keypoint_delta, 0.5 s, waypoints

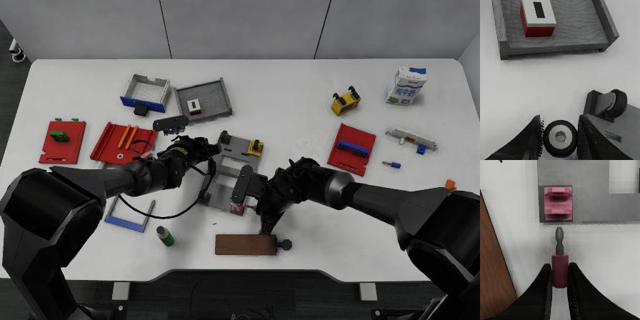R 47 797 258, -25 97 7, 28 0 96, 11. L -98 789 416, 23 71 66, 95 -30 -1, 24. Camera 840, 0 90 43, 100 0 0

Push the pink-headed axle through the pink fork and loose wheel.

R500500500503500510497500490 L516476492508529451564525433
